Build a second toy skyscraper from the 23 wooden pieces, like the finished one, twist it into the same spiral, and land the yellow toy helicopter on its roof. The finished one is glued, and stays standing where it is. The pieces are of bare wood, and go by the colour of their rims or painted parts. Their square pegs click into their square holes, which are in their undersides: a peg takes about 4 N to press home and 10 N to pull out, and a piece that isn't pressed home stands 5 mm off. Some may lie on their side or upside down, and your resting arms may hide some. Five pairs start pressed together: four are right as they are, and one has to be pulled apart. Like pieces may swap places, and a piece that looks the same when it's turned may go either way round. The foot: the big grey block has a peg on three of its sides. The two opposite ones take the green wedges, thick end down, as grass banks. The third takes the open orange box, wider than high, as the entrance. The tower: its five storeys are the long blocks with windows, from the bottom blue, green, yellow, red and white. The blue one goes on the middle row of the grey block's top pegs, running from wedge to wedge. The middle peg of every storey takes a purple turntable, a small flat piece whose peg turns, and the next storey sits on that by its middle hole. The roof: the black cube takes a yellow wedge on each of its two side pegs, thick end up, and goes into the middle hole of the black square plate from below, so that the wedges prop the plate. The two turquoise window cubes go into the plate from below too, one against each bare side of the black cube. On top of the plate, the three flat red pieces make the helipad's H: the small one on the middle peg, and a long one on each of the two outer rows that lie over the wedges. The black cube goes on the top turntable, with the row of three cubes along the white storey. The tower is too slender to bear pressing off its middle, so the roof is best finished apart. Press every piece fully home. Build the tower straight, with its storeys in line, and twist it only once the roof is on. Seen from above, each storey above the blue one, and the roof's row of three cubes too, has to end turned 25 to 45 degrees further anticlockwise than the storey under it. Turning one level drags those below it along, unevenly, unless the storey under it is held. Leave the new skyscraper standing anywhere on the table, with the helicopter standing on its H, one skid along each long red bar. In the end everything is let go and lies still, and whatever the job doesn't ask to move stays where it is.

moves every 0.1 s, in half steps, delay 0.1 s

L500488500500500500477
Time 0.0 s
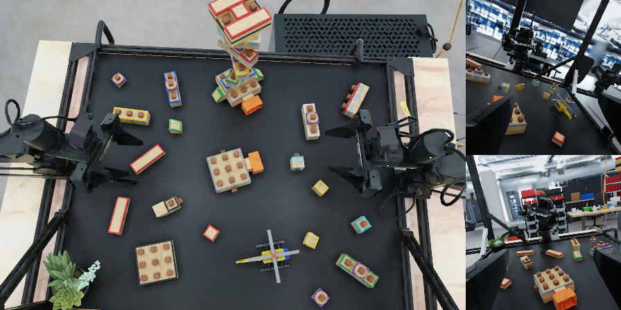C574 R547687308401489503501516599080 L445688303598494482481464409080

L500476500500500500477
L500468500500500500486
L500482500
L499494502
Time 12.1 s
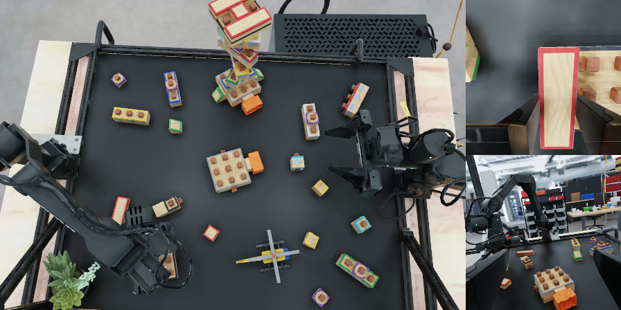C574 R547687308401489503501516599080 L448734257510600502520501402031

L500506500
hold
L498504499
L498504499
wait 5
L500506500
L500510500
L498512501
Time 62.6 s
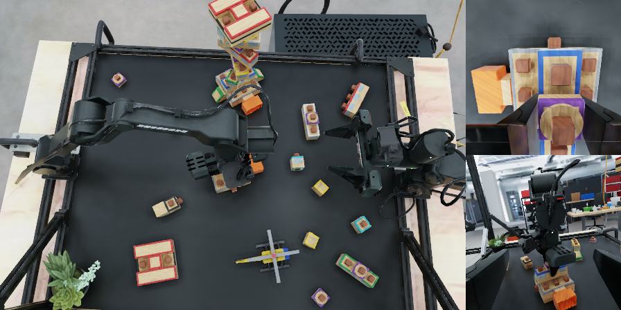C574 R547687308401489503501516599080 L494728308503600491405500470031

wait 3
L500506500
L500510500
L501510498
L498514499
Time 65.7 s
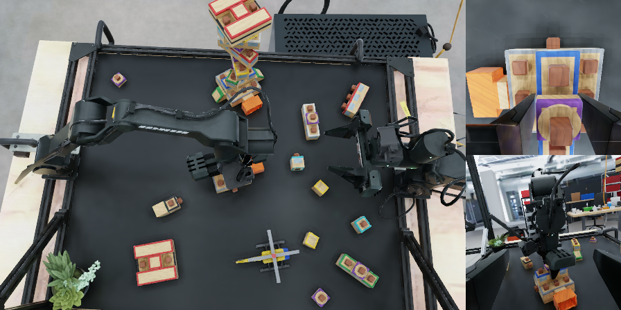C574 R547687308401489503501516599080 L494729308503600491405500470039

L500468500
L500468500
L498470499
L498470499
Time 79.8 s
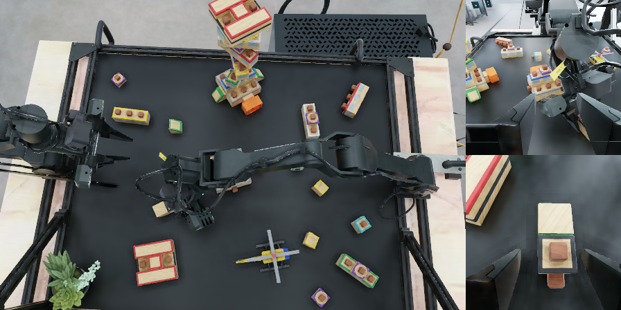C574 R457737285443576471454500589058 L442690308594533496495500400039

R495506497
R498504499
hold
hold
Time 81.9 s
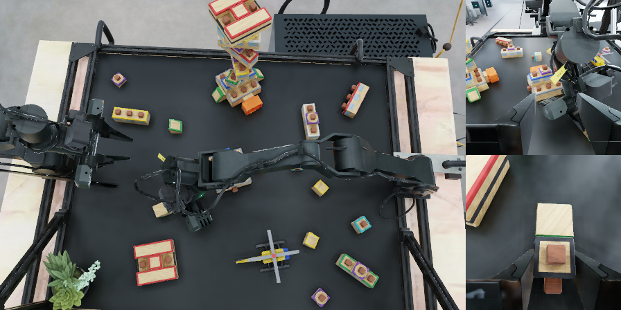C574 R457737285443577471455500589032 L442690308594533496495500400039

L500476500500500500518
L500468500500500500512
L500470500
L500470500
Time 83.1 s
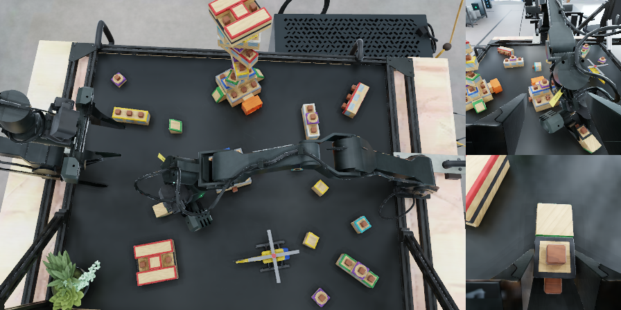C574 R457737285443576471455500589032 L442675308594533495495500400056

L500482500
L500494500
hold
hold
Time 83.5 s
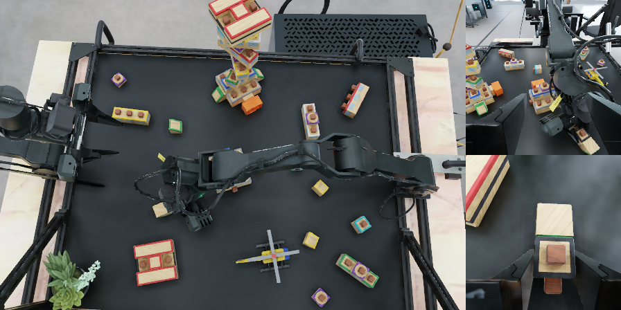C574 R457737285443576471455500589032 L442672309594533496495500400056

hold
hold
L501502498
L501506498506502502500
L503512495513506505500
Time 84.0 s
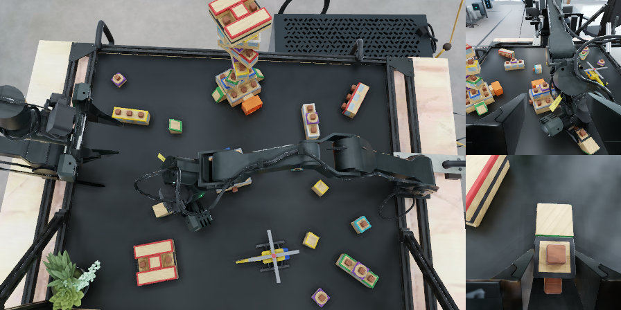C574 R457737285443576471455500589032 L442672308594533495495500400056

L504518493518510509500
L504524491526512511500
L505528487532516512500
L505532487536520513500
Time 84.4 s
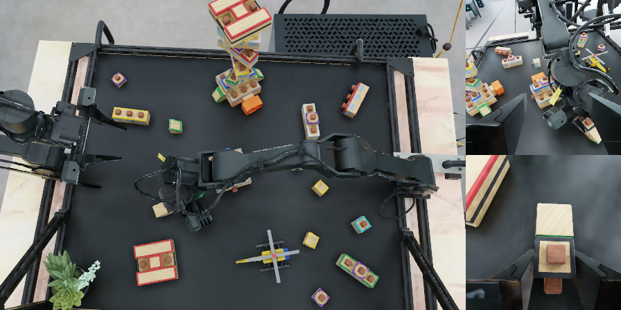C574 R457737285443576471455500589032 L442676306591540494487514402056

L504536486541522517500
L503538482545526518500
L501542482549530517500
L500544484553536518500
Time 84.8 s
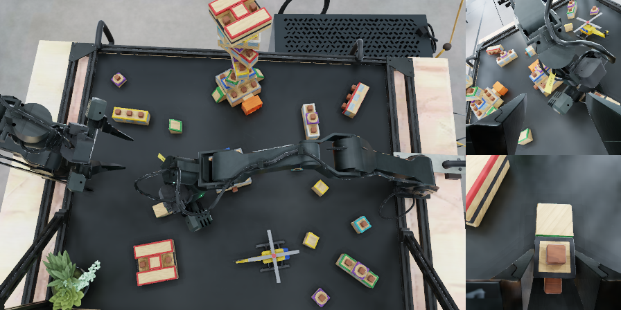C574 R457737285443576471455500589032 L443684303585553493468539413056

L497546481557540521500
L495546480558542521500
L493546480559546519500
L490546481559550519500
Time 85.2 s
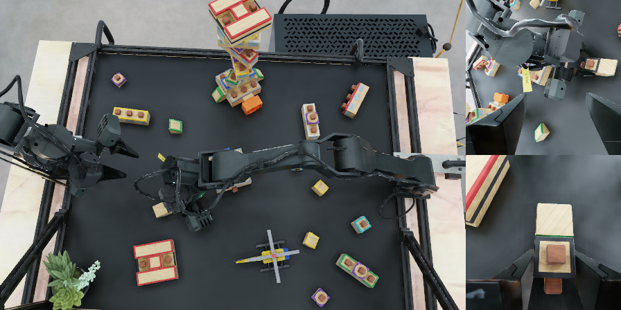C574 R457737285443576471455500589032 L442693299574567493440560447056

L489544480559554519500
L486542482561554520500
L484538483559556518500
L483534485558558517500
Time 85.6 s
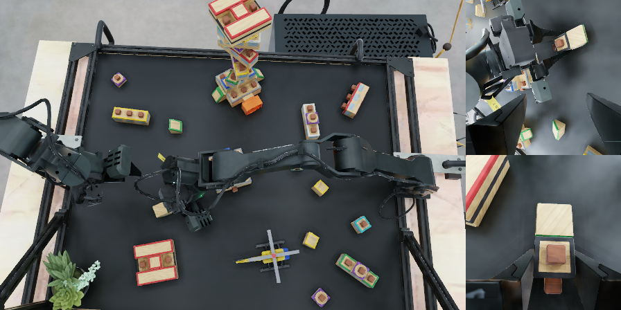C574 R457737285443576471455500589032 L440703295561579499421561500056

L485532488555558518500
L484532490555556518500
L484528490551554517500
L486524492549554517500
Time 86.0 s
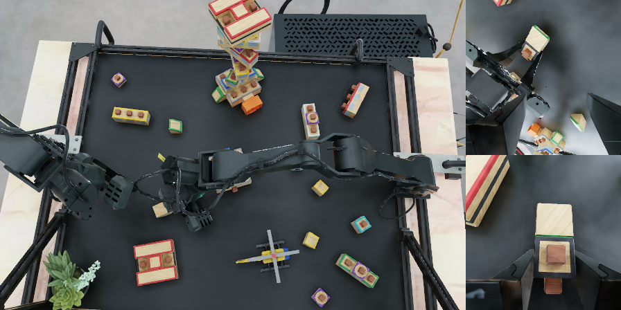C574 R457737285443576471455500589031 L436710293551586508425540552056

L486520492544552515500
L487518493540548514500
L489516495538542514500
L491512496534538511500
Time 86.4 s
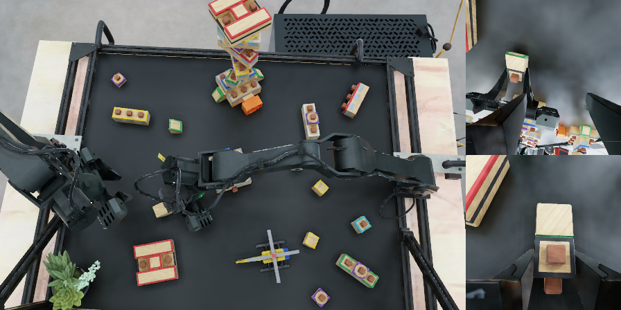C574 R457737285443576471455500589031 L433714292545588516446512583056

L492510498529532509500
L494506498521526507500
L494506498515518506500
L497504497508512502500
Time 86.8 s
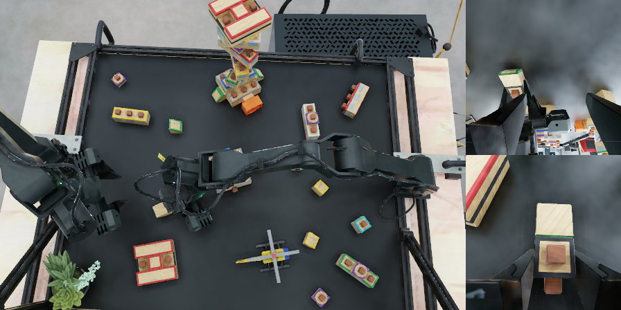C574 R457737285443576471455500589031 L432715292544587523465494593056

hold
hold
hold
hold
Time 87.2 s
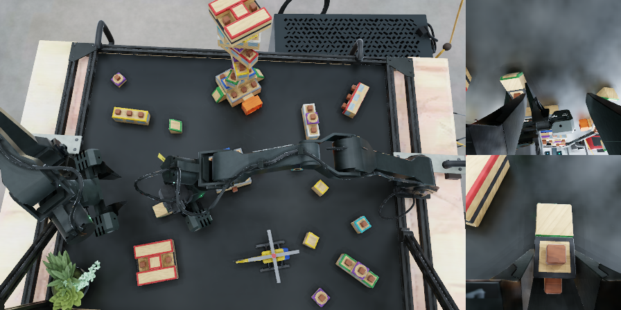C574 R457737285443576471455500589031 L431716291544587523468491594056

hold
L509504496500498500500
L534516482496492499500
L562534467493486496500
L580552461491484496500
L584560464491484496500
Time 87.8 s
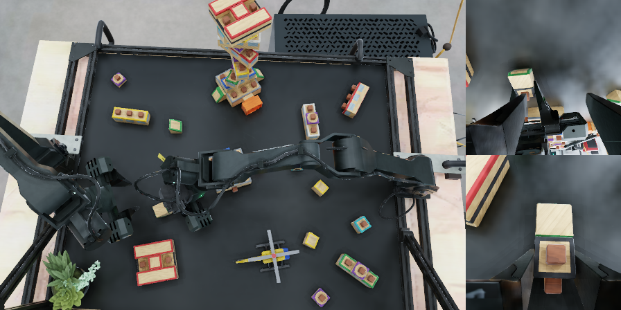C574 R457737285443576471455500589031 L440721287544587523462494592056

L575558474493486496500
L549540486495490497500
L520518495
L504504499
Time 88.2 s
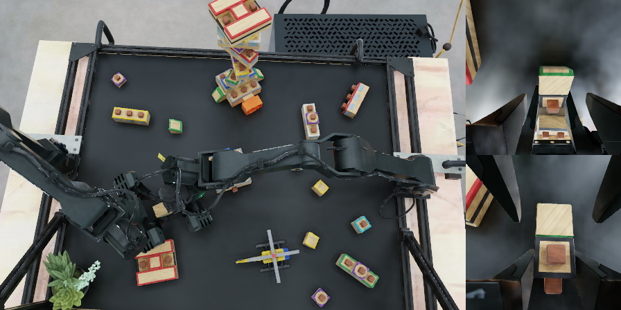C574 R457737285443576471455500589031 L452730283544587523454500589056

hold
hold
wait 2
L501508498500504500500
L502512499500506500500
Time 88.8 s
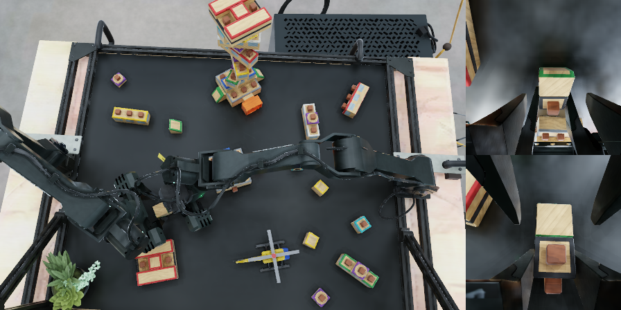C574 R457737285443576471455500589031 L452731283544587523454500589056

L498510499
L500508500
L499510502
L499514502
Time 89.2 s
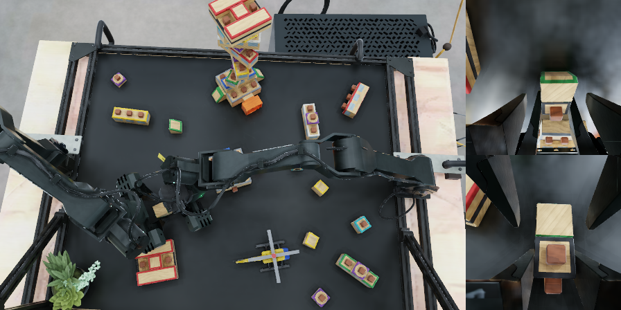C574 R457737285443576471455500589031 L452733282544587522457499590056

L499512502
L499512502
L498510501
L498510499
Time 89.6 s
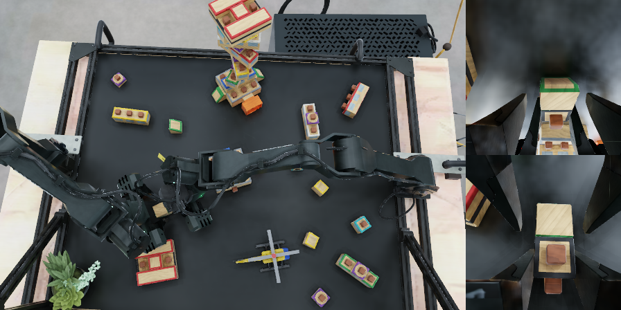C574 R457737285443576471455500589031 L452735282544587522457500590056

L500510500
L500512500
L500512500
L499510502
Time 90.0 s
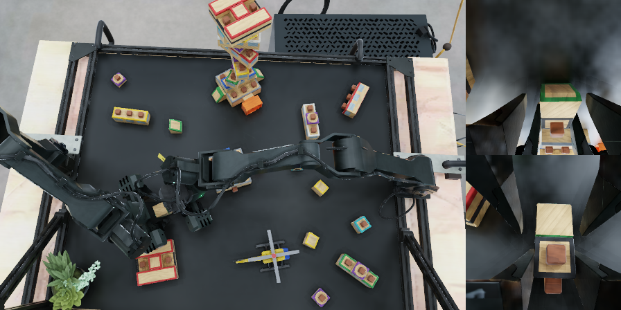C574 R457737285443576471455500589031 L452737282544587522457500590056

L499510502
L499508502
L498504501
hold
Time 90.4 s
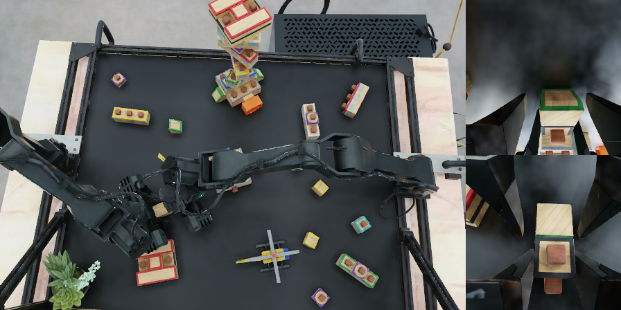C574 R457737285443576471455500589031 L452738282544587522457500590056

hold
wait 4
L502500501500500500460
L501500498500500500460
L501500498500500500460
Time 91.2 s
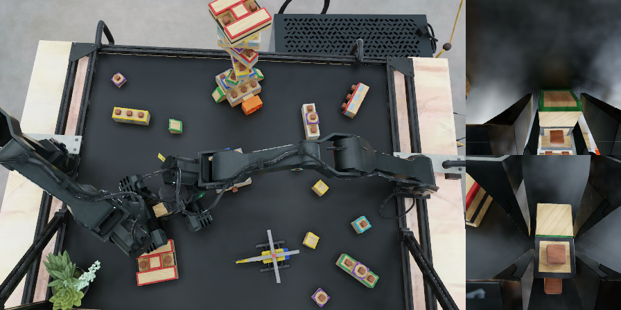C574 R457737285443576471455500589031 L452738283544587522457499590038

L501500498498500499469
L500500500500500500469
L499502502500500500469
hold
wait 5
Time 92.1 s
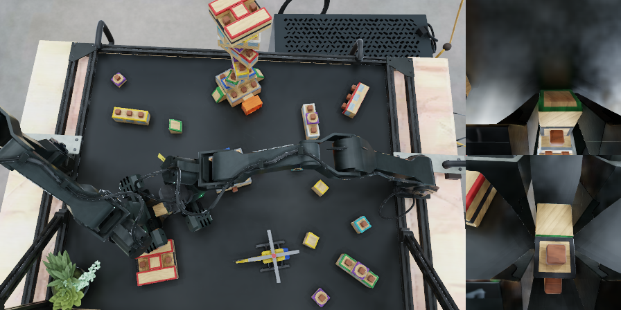C574 R457737285443576471455500589031 L452738283545587522457500590031

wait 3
R502500501 L498500499
R503500503 L496500499
L492500498
R504500501 L491500496
R503502503 L489500495
R504504501 L487500493
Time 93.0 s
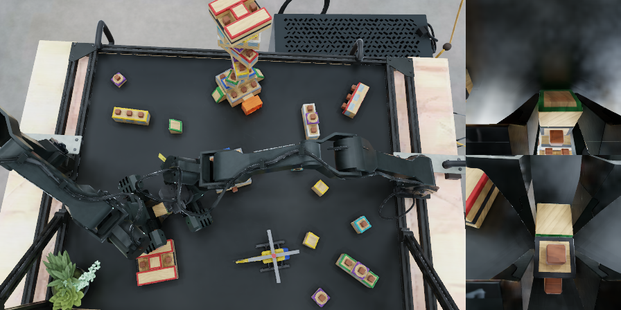C574 R457737285442576470455500589031 L452738282546586522456500590031

R501502502 L489502495
R503504505 L487504495
R505506503 L485504494
R504506501 L485504494
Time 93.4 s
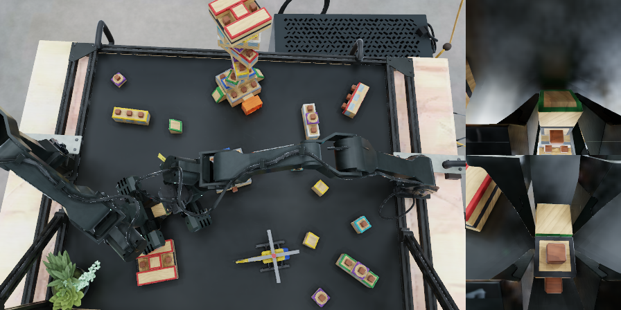C574 R456736284441575470454500589031 L452737282548585523456501590031

R505508503 L483506494
R505506503 L483506494
R507510506 L483506494
R507508504 L483504494
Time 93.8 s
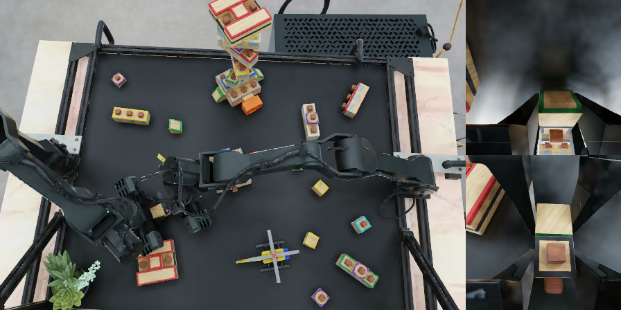C574 R455735284440574469454499589031 L451736281549584523455501589031

R505506505 L482504491
R505508505 L482504491
R507510506 L480504491498502506490
R505512505 L480504491498502506490
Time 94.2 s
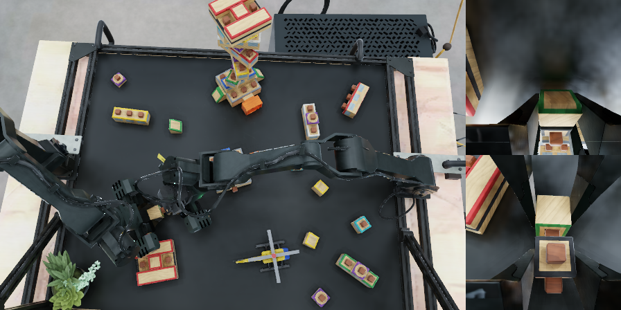C574 R457736285442576470455500589031 L447737280546586522456500590031

R495500497 L495494497
L497494495
L499496498
hold
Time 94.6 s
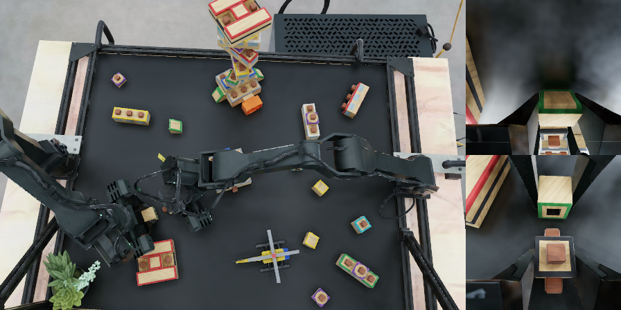C574 R457737285443576470455500589031 L445737279544587522457499590031

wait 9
R500502500500500500527
R500500500500500500527
R500500500500502500524
R500500500500500500506
